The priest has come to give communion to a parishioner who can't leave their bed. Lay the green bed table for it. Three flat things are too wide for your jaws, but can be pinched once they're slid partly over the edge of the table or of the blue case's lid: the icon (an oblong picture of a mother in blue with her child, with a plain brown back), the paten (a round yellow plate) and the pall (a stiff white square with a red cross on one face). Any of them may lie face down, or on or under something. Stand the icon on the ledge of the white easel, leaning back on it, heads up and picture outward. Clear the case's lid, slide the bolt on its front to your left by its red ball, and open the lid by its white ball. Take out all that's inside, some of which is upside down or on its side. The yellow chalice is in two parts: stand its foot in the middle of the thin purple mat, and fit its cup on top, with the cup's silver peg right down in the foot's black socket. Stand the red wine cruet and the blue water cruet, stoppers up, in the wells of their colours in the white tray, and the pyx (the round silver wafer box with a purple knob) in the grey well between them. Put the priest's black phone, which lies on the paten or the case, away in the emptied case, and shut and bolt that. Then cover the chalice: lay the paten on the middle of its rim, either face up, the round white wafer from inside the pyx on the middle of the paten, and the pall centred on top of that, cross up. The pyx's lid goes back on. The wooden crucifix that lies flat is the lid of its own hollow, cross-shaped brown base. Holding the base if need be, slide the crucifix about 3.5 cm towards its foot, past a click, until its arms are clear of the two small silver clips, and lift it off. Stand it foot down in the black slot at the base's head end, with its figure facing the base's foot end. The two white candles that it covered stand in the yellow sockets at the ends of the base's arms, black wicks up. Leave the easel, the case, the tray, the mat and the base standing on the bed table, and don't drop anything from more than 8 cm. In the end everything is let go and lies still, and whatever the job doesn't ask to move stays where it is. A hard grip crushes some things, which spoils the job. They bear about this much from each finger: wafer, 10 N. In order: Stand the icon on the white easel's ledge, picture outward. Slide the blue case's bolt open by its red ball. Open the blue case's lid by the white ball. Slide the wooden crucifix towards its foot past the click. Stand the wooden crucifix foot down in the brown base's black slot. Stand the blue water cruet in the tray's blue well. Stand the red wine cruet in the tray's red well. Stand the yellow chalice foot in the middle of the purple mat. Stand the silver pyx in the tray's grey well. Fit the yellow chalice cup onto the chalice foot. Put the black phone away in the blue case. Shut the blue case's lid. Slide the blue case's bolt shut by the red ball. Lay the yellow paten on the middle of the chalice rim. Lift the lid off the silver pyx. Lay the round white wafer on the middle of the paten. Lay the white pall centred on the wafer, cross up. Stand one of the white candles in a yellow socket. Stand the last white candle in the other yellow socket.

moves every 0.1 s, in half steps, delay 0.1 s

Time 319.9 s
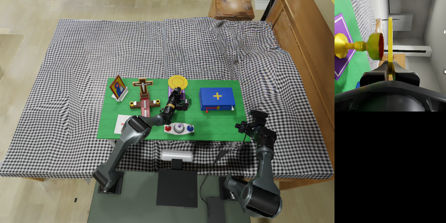C562 R608727348517585549406499533066 L524742418536511593504401510006

L500516502
L500514502
L500508502
hold
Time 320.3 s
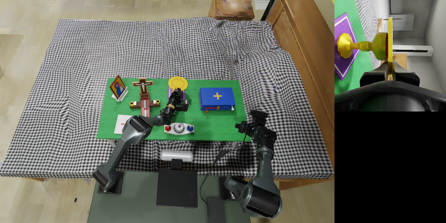C562 R608727348517585549406499533066 L524745419536512593505401511006

hold
hold
L498498500502498498530
L498498500500498498530
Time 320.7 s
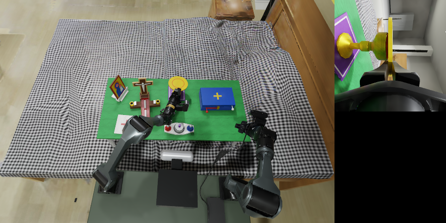C562 R608727348517585549406499533066 L524745419536512593505401511010

L498498500500498498522
L500502498500500498505
hold
hold
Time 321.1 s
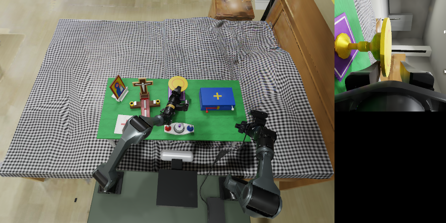C562 R608727348517585549406499533066 L524744419536510593504401510035

L500506498
L500506498
L498506500
L494506484
L489508471
L487506467
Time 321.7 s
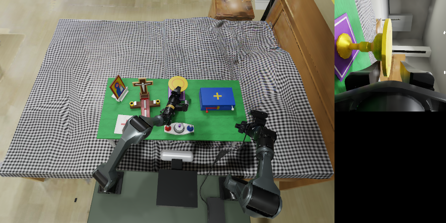C562 R608727348517585549406499533066 L523746418535511593504401510035

L493492469
L499482472502500500500
L502482476
L500486478
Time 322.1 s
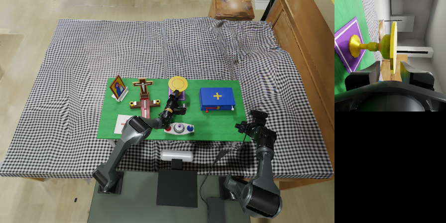C562 R608727348517585549406499533066 L521747414535512593505401511035

L496490480
L494492480
L496492484
L501490488
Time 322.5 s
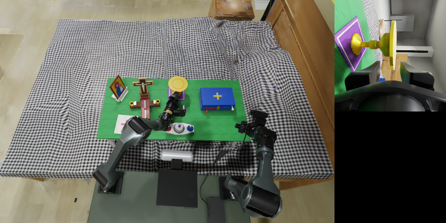C562 R608727348517585549406499533066 L520747411535512593505401511035

L501488494
L502490496
L502490496
L502492496
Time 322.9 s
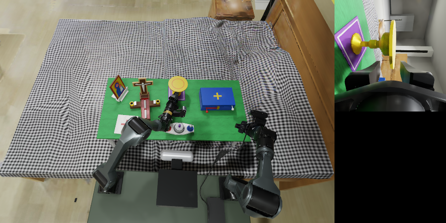C562 R608727348517585549406499533066 L520747410535512593505401511035

L502494496
L502496498
hold
hold
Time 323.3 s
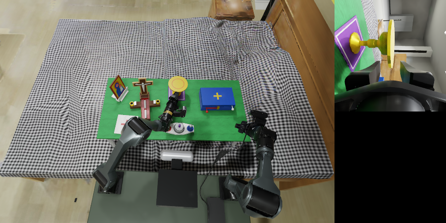C562 R608727348517585549406499533066 L520746410535511593505401510035

hold
L501484490489506489494
L502470480478510478494
L503466472467512471500
L507472469461512472500
L505484467457510474500
